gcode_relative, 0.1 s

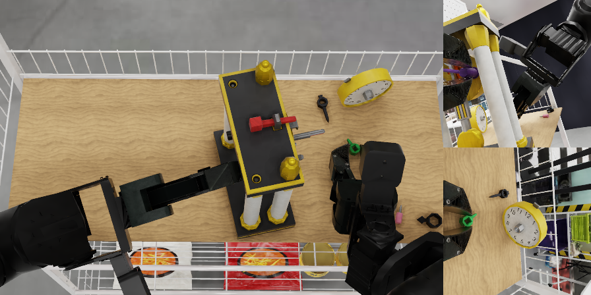R 610 -168 28, 79 -6 -60, -9 -100 -1, 15. L 534 -6 164, 31 -95 4, 29 5 -96, 13. Camera 238 30 1025, 35 0 -94, 1 -100 0

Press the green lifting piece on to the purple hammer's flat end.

T1 G91 G1 X0.1 Y0.0 Z0.7 A0.0 B0.3 C0.0 S8.7
T2 G91 G1 X0.0 Y0.0 Z0.0 A0.0 B0.0 C0.0 S0.0
